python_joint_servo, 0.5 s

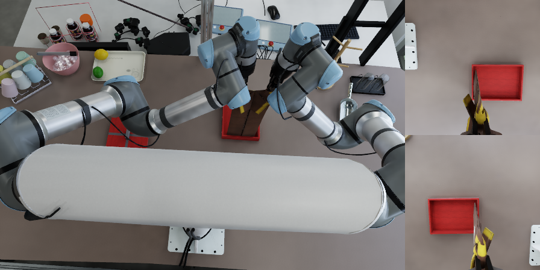R joints 66 -41 125 -149 133 127, 471 -260 495, 0 9 -100, -100 2 0, 10. L joints -42 -180 -79 -55 -122 -150, 472 -149 494, 0 -9 -100, 100 -2 0, 11. Camera -140 -2 1443, 39 0 -92, 4 -100 2
right.servo_j([1.160, -0.714, 2.188, -2.594, 2.317, 2.210])
right.gripper.move(0.010)
left.servo_j([-0.737, -3.141, -1.376, -0.952, -2.127, -2.621])
left.gripper.move(0.011)

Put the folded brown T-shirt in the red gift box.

right.servo_j([1.117, -0.830, 1.967, -2.191, 2.277, 2.279])
right.gripper.move(0.000)
left.servo_j([-0.761, -3.090, -1.148, -1.232, -2.112, -2.609])
left.gripper.move(0.000)
